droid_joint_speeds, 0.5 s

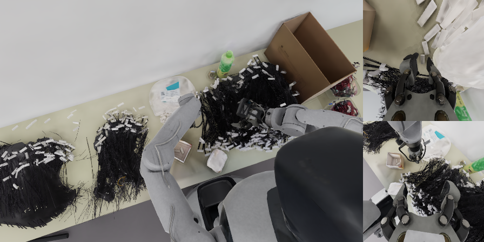R joints -29 -21 16 -131 -22 12 36, 378 -91 235, 49 59 -65, 77 -64 0, 89. L joints 9 -80 20 -55 -156 33 53, 468 92 20, 1 1 -100, 100 7 1, 18. Camera 186 221 1156, 25 -8 -96, -31 -95 0

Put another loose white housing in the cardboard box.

[0.00, 0.00, 0.00, 0.00, 0.00, 0.00, 0.00, 0.25, 0.05, -0.01, -0.06, 0.04, 0.06, 0.02, 0.01, 0.97]
